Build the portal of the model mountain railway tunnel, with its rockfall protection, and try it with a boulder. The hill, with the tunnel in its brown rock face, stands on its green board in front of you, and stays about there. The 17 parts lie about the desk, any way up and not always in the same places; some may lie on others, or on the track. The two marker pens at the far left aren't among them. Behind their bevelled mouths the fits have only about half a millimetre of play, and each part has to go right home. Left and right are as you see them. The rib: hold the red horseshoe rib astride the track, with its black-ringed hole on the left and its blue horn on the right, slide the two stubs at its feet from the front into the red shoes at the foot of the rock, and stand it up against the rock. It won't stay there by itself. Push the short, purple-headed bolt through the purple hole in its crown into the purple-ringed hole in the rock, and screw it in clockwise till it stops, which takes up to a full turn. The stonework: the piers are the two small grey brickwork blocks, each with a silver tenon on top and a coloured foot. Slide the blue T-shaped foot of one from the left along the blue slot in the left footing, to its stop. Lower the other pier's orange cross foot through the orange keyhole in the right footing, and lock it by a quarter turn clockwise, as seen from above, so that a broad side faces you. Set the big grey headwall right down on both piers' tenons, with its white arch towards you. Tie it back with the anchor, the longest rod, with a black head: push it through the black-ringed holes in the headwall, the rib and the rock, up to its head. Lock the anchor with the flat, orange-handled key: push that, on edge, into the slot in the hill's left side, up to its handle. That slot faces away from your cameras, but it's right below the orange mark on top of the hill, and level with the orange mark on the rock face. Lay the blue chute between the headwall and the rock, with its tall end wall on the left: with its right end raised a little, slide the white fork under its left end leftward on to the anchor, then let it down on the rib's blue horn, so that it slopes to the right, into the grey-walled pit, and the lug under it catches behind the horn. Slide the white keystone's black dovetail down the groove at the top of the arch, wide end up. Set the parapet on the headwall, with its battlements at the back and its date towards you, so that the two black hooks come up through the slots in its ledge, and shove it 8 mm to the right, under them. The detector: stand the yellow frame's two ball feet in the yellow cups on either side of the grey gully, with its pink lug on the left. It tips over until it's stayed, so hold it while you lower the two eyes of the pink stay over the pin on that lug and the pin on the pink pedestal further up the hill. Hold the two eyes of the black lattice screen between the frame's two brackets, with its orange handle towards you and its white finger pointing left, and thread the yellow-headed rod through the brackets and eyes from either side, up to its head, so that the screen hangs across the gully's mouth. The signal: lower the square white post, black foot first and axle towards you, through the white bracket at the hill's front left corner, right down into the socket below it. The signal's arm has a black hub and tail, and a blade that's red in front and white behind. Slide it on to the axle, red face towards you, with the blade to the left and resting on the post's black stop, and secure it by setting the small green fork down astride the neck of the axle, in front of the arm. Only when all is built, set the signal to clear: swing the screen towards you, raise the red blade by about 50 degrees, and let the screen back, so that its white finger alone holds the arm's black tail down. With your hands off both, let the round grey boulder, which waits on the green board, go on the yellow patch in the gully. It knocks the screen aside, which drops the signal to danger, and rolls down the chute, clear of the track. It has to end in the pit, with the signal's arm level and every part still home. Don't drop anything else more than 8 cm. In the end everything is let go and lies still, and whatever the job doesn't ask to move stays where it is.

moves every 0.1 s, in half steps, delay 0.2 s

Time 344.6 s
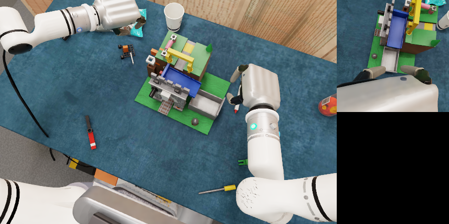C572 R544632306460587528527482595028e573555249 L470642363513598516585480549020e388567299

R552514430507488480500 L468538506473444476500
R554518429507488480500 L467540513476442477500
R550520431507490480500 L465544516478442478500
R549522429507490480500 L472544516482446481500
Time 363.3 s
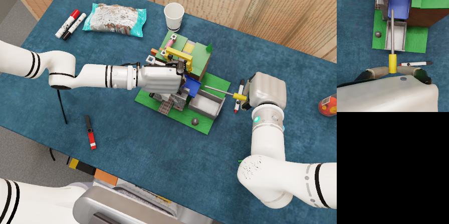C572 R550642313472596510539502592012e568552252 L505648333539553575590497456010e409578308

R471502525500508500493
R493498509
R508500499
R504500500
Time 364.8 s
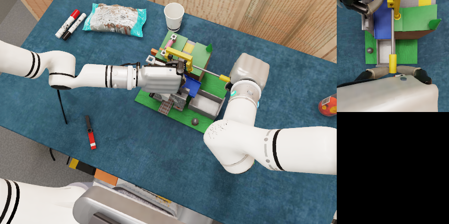C572 R544641320474595514546500589012e559553259 L505648333539553575590497456010e409578308

R481498507
R486498508
R491498504
R493498503
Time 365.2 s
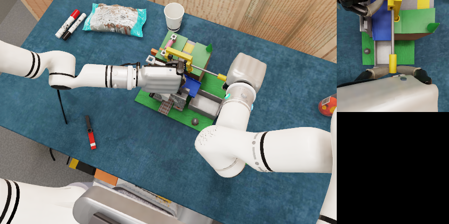C572 R542641321476596517545496589012e557555261 L505648333538553575590497456010e409578308

R493498503
R493498503
R493498503
R492498501
R492498501
R493498503
R494498502
R494498502
R494498502
R494498502
R494500502
R494500502
R494500502
R494500500
R494500500
R501498502502498499493
R507496501502496499493
R512496502501494497493
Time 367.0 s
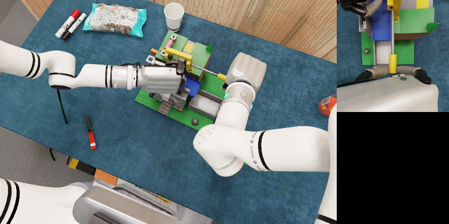C572 R542641321477596517545495589012e557555261 L505648333538553575590497456010e409578308

R511498500
R517502495
R517504493
R517504493
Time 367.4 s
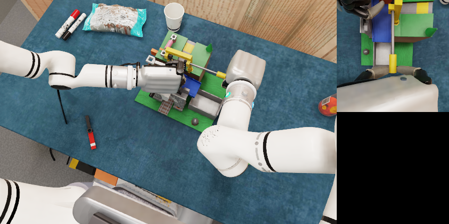C572 R541639322476595517541494591012e558554260 L505648333538553575590497456010e409578308

R516504496
R512502497
R507502497
R506502498
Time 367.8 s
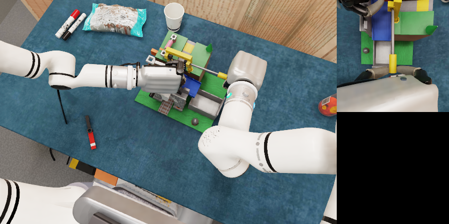C572 R542640321476596517542494591012e558554260 L505648333538553575590497456010e409578308

hold
hold
hold
hold
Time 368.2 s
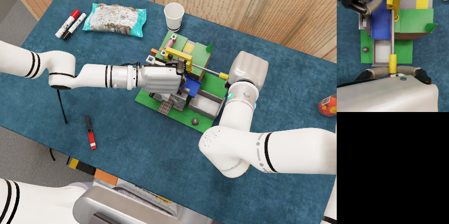C572 R543640321477596517542494590012e557555261 L505648333538553575590497456010e409578308

R494500500504500499493
R487502501506502500493
R484500502508502499493
R488498503
R493496503
R493496505
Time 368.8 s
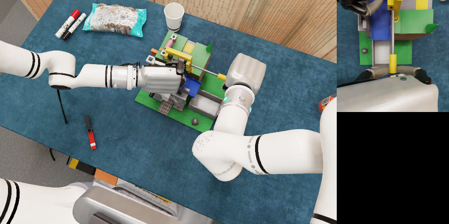C572 R542641320479595521544491589012e556557262 L505648333538553575590497456010e409578308

R493496505
R493496505
R493496505
R493498503
R493498503
R494498502
R494498502
R494498502
R494498502
R494498502
R494498502
R494498502
R494498502
R494498502
R500498500
R506496500502496499493
R509496496
R510502494
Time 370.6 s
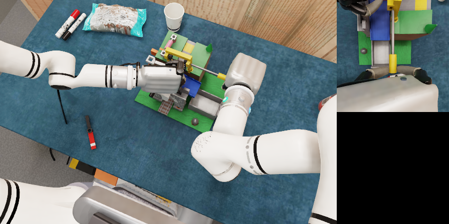C572 R542640321478595522543489590012e556558262 L505648333538553575590497456010e409578308

R512504493
R510504494
R510504494
R510504494
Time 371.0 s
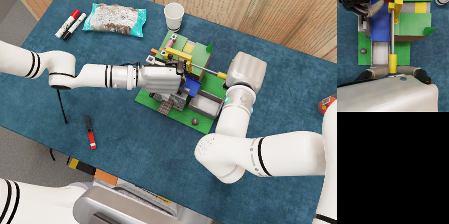C572 R542639321478595522542489590012e557557261 L505648333538553575590497456010e409578308

R510506494
R509504496
R506502498
hold
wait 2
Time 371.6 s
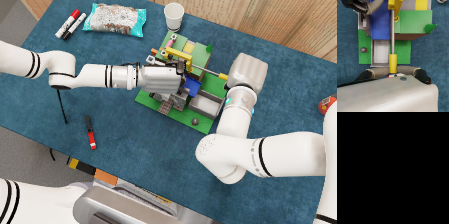C572 R543640320478595521542489590012e557558261 L505648333538553575590497456010e409578308

hold
R495500504503500497493
R490500506506502493493
R486502508507500495493
R491500506
R493498503
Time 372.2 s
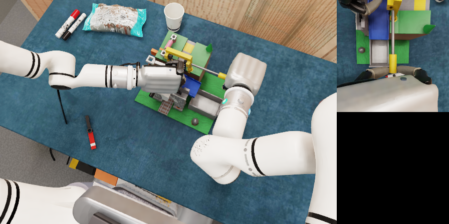C572 R542640321482595524543485589012e555559262 L505648333538553575590497456010e409578308

R493498503
R493498503
R493498503
R493498503
R493498503
R494498502
R494498502
R494500502
R494500502
R494500502
R494500502
R494500502
R494500500
R494500500
R494500502
R500498500
R506498500498496501493
R510500498
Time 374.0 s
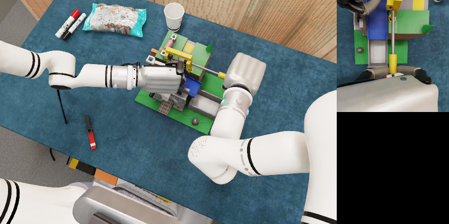C572 R542640321482595525543484589012e554560262 L505648333538553575590497456010e409578308

R509502496
R509504494
R509504494
R511504496
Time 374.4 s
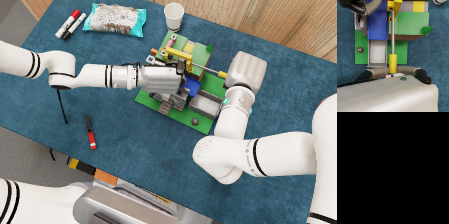C572 R542639322481595525540485590012e556559262 L505648333538553575590497456010e409578308

R513504495
R513504495
R511502496
R506502498
hold
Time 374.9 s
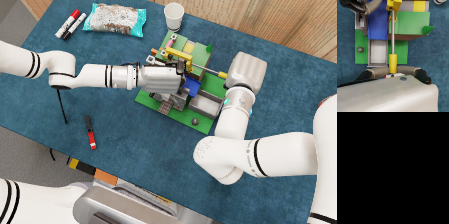C572 R543640322481595524541485590012e556559262 L505648333538553575590497456010e409578308

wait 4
R509500490506500500492
R518500480514500499492
R511486463506498500492
R499468453495496504492
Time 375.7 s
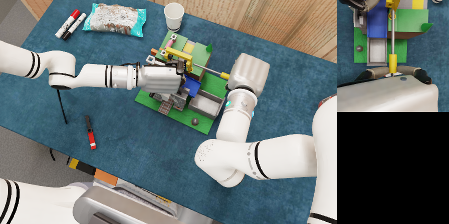C572 R545640319482594529542481589012e557559261 L505648333538553575590497456010e409578308

R490456459494496507492
R484458461492496507492
R485476478495496504492
R492490497
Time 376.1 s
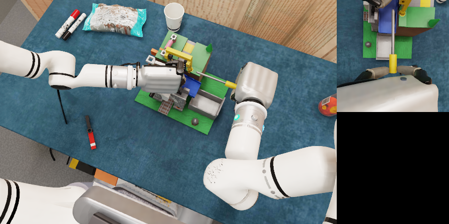C572 R545633310478595524540486591012e560556259 L505648333538553575590497456010e409578308

R496498501
R496498501
R496498501
R496498500
R496498501
R496498501
hold
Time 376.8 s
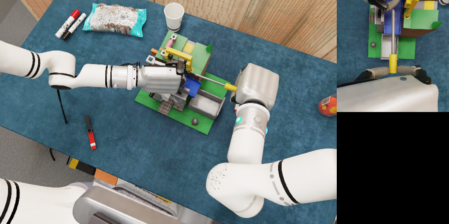C572 R544632309478595523540487591012e561553258 L505648333538553575590497456010e409578308

hold
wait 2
R499516513496500501492
R497528525491500504492
R497530525489500504492
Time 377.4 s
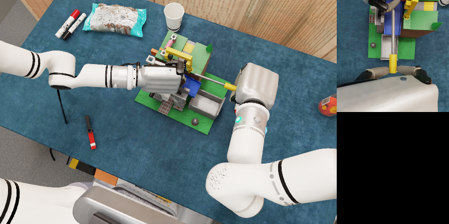C572 R543633311477595523539487591012e561553258 L505648333538553575590497456010e409578308

R500516515
R501510514498504501492
R502510516497504499492
R500512515496504501492
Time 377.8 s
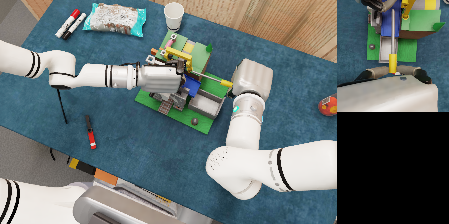C572 R543637315476595519540492591012e560553259 L505648333538553575590497456010e409578308

R501510513
R501508513498502501492
R499508513497502499492
R498510512496504500492
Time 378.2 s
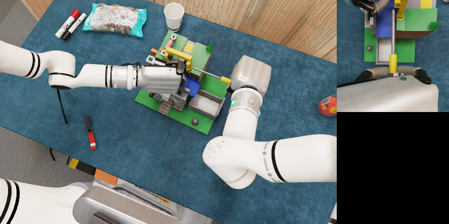C572 R543638318476595518542494591012e559553259 L505648333538553575590497456010e409578308

R499508509
R501504504
hold
hold
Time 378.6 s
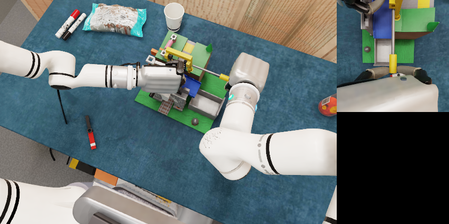C572 R543639320476596516543495590012e558553260 L505648333538553575590497456010e409578308

hold
R496502501502500499492
R489502504504500499492
R485502506506500498492
R490502506
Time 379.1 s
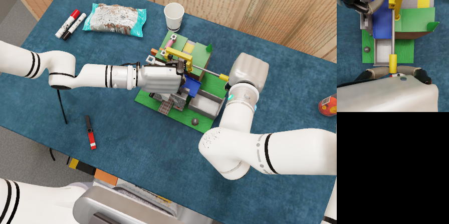C572 R542640320477596517543494590012e557554261 L505648333538553575590497456010e409578308

R494500502
R494500500
R494502500
R494502500
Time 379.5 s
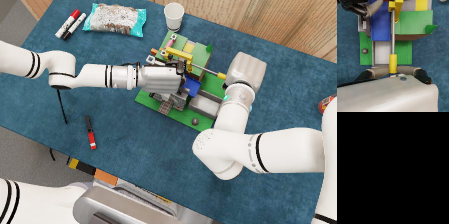C572 R542640321478596519544492590012e556556262 L505648333538553575590497456010e409578308

hold
hold
R497500503
R495500509498496501492
R490500508
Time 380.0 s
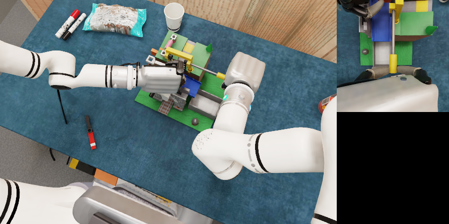C572 R541640321477595519543492590012e555556262 L505648333538553575590497456010e409578308

R492500507
R491500506
R493500503
R493498503
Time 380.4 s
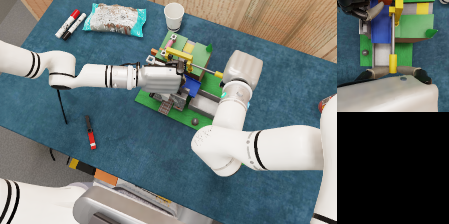C572 R540640322478596518542493590012e555555262 L505648333538553575590497456010e409578308

R493498503
R493498503
R493498503
R493498503
R493498503
R493498503
R493498503
R493498503
R493498503
R493498503
R493498503
R498498501
R504498500
R510498498
R510498498
R508498499
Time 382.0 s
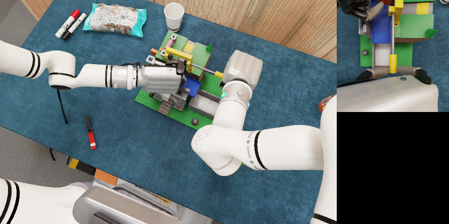C572 R540640322477596518542493591012e555555262 L505648333538553575590497456010e409578308

R508500499
R508500499
R508500499
R508500499
R508500499
R508500499
R506500498
hold
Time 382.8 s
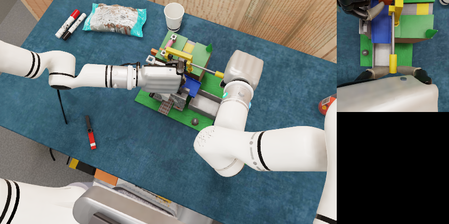C572 R540640322477596518542493591012e556555261 L505648333538553575590497456010e409578308

hold
hold
R497500503498498501492
R490500506
R486500508499498498492
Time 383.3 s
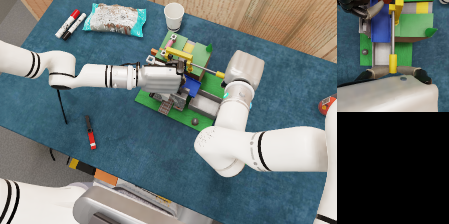C572 R541640322477596517541493591012e556555261 L505648333538553575590497456010e409578308

R487500505
R493500503
R493500503
R492500501
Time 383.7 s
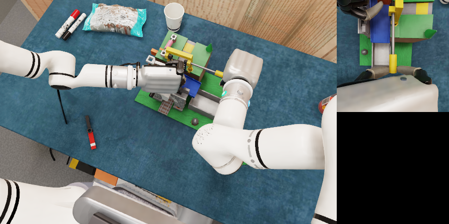C572 R540640323478596517541493591012e555555262 L505648333538553575590497456010e409578308

R492500501
R492500501
R492500501
R492500501
R492500501
R494500500
R494500502
R494500502
R494500500
R500498500
R504498500
R511498500499496503492
R510498498
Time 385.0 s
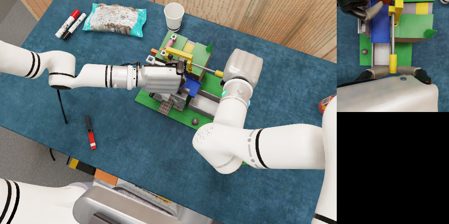C572 R540640323478596517541494591012e556554261 L505648333538553575590497456010e409578308

R510498498
R510500498
R510500498
R510500498
